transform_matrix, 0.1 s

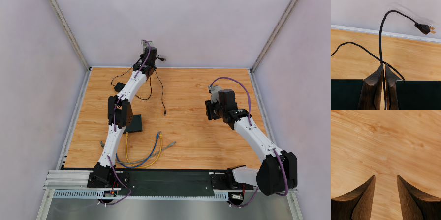R 324 -209 138, 65 24 -72, 35 -94 0, 35. L 651 136 156, 87 14 -47, 15 -99 -2, 2. Camera -152 20 963, 51 1 -86, 1 -100 0
right matrix: 0.674 0.347 0.652 0.324 0.250 -0.938 0.241 -0.209 0.695 0.001 -0.719 0.138; gripper: 0.035
left matrix: 0.466 0.145 0.873 0.651 0.052 -0.989 0.137 0.136 0.883 -0.018 -0.468 0.156; gripper: 0.002

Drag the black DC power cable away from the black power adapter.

right matrix: 0.675 0.347 0.651 0.324 0.250 -0.938 0.240 -0.209 0.694 0.001 -0.720 0.138; gripper: 0.034
left matrix: 0.433 0.120 0.893 0.646 0.044 -0.993 0.111 0.130 0.900 -0.009 -0.435 0.185; gripper: 0.000
